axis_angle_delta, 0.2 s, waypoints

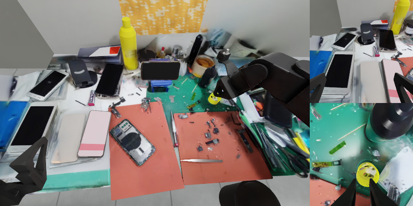R 621 -268 60, 28 12 -95, 41 -91 1, 19. L 441 242 148, 94 2 -35, 2 -100 0, 99. Camera 364 -4 422, 52 -9 -85, -6 -100 7

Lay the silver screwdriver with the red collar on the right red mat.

right position: -2.3 3.3 2.5; rotation: 0.19 -0.13 -0.97 5.3; gripper: 3.2
